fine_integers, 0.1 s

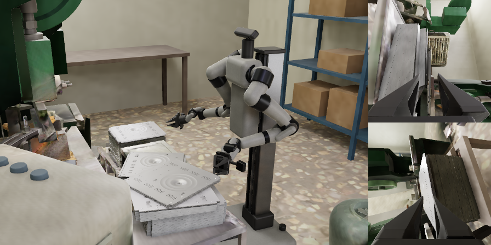R 204 -602 -167, 80 -51 -31, -26 17 -95, 21. L 289 304 -61, 73 68 3, -2 -2 100, 37. Camera 942 1624 695, -34 -88 -34, -93 36 0
20386,-60218,-16715,-10417,19038,-13755,2115,28940,30385,-6105,7461,17098,17557,3750

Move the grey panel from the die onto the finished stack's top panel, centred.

done
